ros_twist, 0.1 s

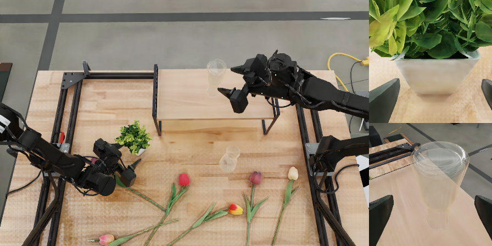R 187 -121 258, 45 78 -43, 85 -52 -4, 81. L 35 198 31, 63 -63 -45, -71 -71 1, 80. Camera -300 10 1014, 42 0 -91, 0 -100 0

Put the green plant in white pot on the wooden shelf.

right_twist: {linear: {x: -0.223, y: -0.079, z: -0.086}, angular: {x: 0.01, y: 1.54, z: -0.42}}
right_gripper: {position: 0.081}
left_twist: {linear: {x: 0.055, y: -0.029, z: 0.048}, angular: {x: -0.19, y: -0.19, z: -0.17}}
left_gripper: {position: 0.081}
